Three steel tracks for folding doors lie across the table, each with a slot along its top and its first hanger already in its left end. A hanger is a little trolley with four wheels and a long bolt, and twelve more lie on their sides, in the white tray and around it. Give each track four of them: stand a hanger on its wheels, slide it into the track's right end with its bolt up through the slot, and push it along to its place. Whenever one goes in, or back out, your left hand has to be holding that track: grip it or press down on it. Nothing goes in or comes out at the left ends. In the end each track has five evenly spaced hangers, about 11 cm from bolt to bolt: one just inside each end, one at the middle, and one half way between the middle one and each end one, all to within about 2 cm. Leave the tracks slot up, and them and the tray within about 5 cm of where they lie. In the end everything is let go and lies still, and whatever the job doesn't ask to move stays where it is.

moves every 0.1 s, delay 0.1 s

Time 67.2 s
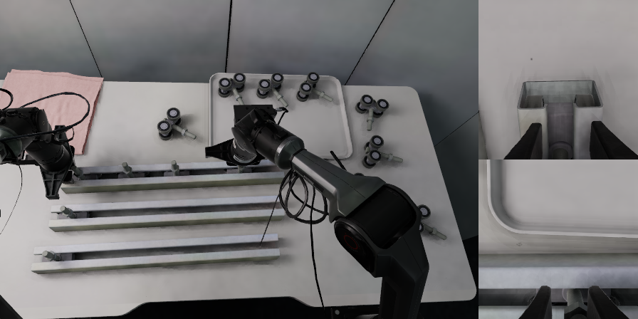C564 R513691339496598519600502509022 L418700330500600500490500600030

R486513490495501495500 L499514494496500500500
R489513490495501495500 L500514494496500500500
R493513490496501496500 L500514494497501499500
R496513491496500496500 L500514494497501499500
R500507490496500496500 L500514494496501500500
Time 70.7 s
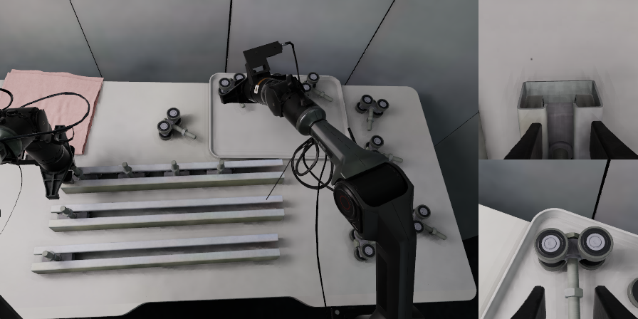C564 R516682387470573562590501543029 L418700330500600500490500600030

R508515500 L500514494497501499500
R507515499 L500514494497501500500
R507515499 L499514494496500500500
R507515499 L500514494496500500500
R507515498 L500514494497501499500
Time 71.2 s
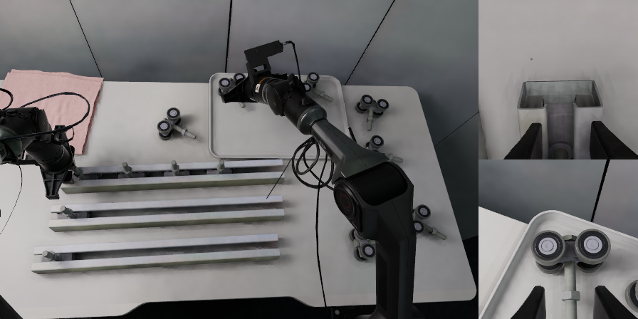C564 R517682388470573562590501543029 L418700330500600500490500600030

R506513498 L500514494497501499500
R504510498 L500514494497501500500
R502507498 L499514494496501500500
R501505498 L500514494496500500500
R500502498 L500514494497501500500
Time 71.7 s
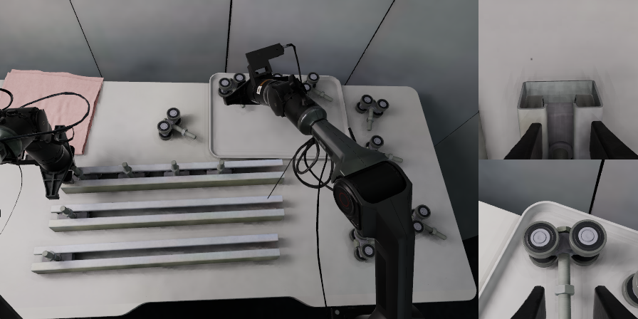C564 R518685388471574560590500543029 L418700330500600500490500600030

L500514494497501500500
L500514494496501499500
L500514494496501499500
L500514494497501500500
R498508503 L500514494497500500500
R496517506501499500500 L499514494497500500500
R493528510 L500514494497501500500
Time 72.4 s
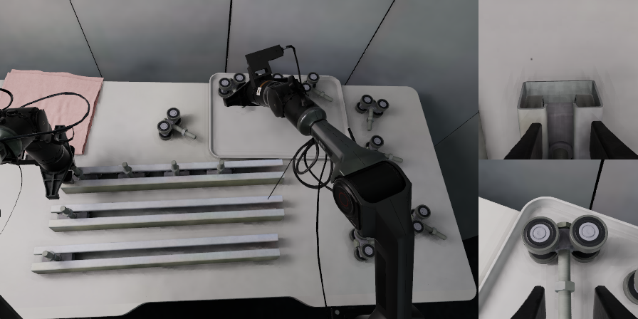C564 R518688388471575559590500543029 L418700330500600500490500600030

R491534514502498501500 L500514494496501499500
R491533516502498501500 L500514494496501499500
R492530516502498501500 L500514494497501500500
R494522514 L499514494497501500500
R496515512503500501500 L499514494496500500500
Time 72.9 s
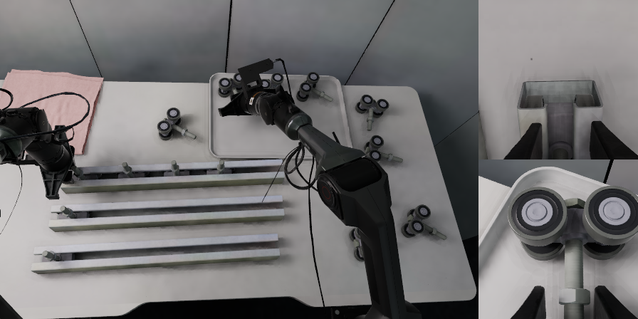C564 R515704391470576558589501546029 L418700330500600500490500600030

R497505509503500501470 L500514494496500500500
R498498508503500501470 L500514494497501499500
R498495506502500501484 L500514494497501499500
R499495505502500501484 L500514494496501500500
R499495504502500501484 L499514494496501500500
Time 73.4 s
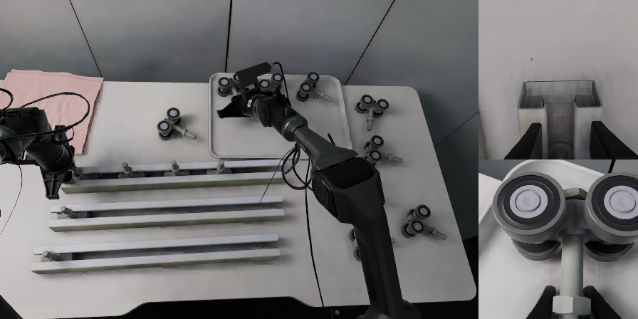C564 R515707393469575558589501546016 L418700330500600500490500600030

R499486504 L499514494497500500500
R499478503 L500514494497501500500
R501460497497503499490 L500514494496501500500
R503443491492505498490 L500514494496501499500
R510432484489509496490 L500514494497501499500
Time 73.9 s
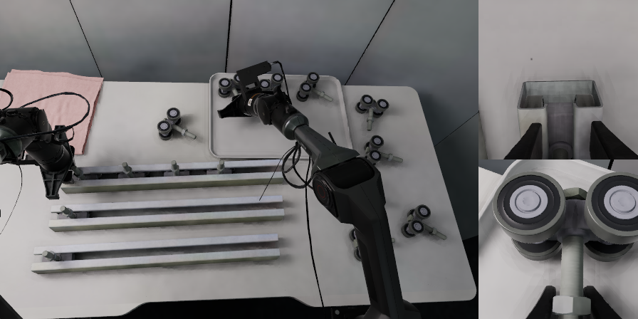C564 R517705390473581552590502543016 L418700330500600500490500600030

R515424482491511496490 L500514494497501500500
R518436478493511497490 L499514494496500500500
R520452474493510499490 L499514494496500500500
R521469471493509500490 L500514494497501500500
R522479468492508500490 L500514494497501499500
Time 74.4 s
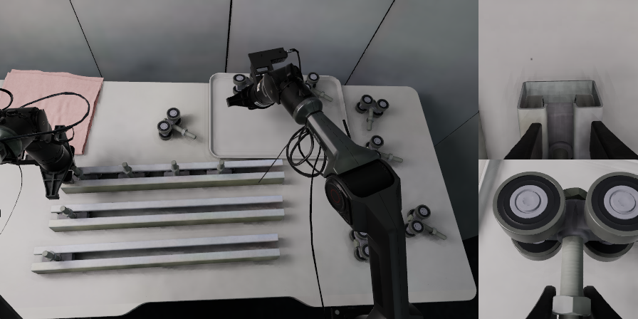C564 R525689379486591538595502530016 L418700330500600500490500600030

R524482468492509500490 L500514494496501499500
R525481468492509500490 L500514494496501500500
R524479469493509501490 L499514494497501500500
R522480468493509501490 L500514494497500500500
R521481467493509501490 L500514494496501500500
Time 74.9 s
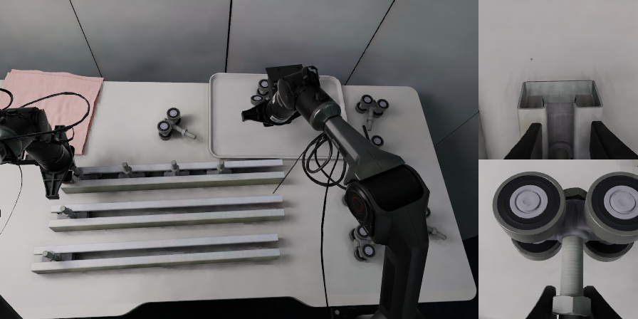C564 R536688363493597523598503519016 L418700330500600500490500600030

R521483465493509500490 L500514494496501499500
R520484464493508500490 L500514494497501499500
R520485464493508500490 L500514494497501500500
R519486464493508500490 L499514494496500500500
R519487463493508500490 L499514494496500500500
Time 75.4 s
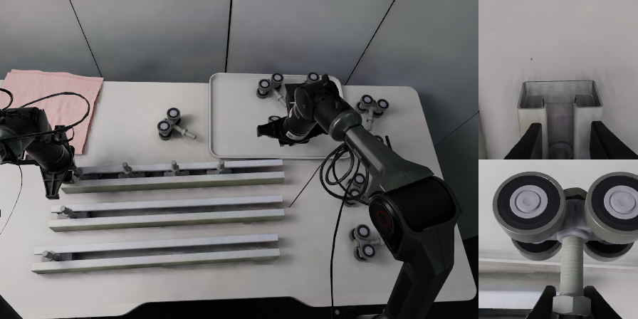C564 R545686347497599510600503509016 L418700330500600500490500600030

R519488462493508499490 L500514494497501500500
R518489461492508499490 L500514494497501499500
R518496463491509499490 L500514494497501499500
R517504466489509500490 L500514494497501500500
R515514470487509500490 L499514494496501500500
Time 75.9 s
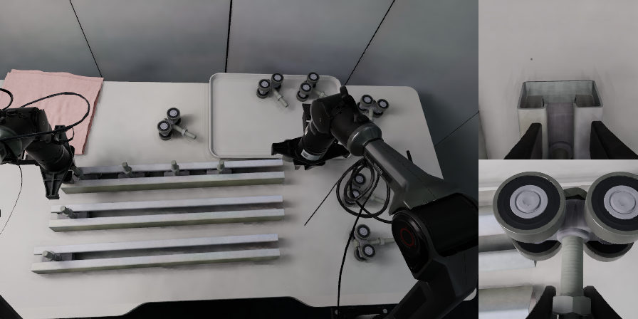C564 R553686332499600496600501498016 L418700330500600500490500600030

R514521473485509500490 L499514494496500500500
R510522481488507500490 L500514494497501500500
R507523486491506500490 L500514494497501499500
R503516492496504500490 L500514494496501499500
R501509497 L500514494496501500500
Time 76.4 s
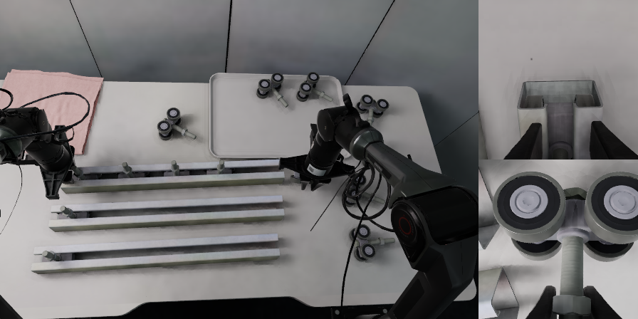C564 R557695324499598480600499490016 L418700330500600500490500600030

R500500503503501500524 L499514494497501500500
R501494507506501499524 L499514494497500500500
R503490513511501498518 L500514494497501500500
R503489516514501497500 L500514494496501499500
R504491514513501497500 L500514494496501499500
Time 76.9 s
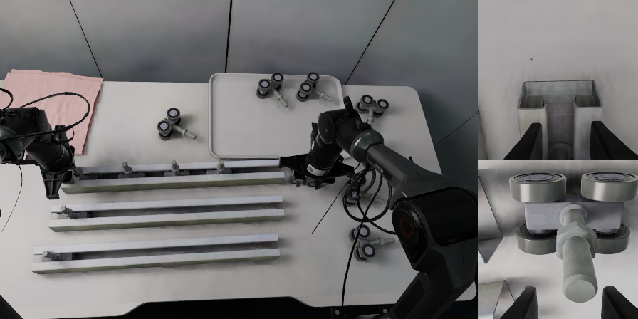C564 R557694329498600491599501488039 L418700330500600500490500600030

R504494511511500497500 L500514494497501500500
R503496508509500497500 L499514494497500500500
R502497507508500497500 L500514494496500500500
R502497506508500498500 L500514494496501500500
R502497506507500498500 L500514494497501499500
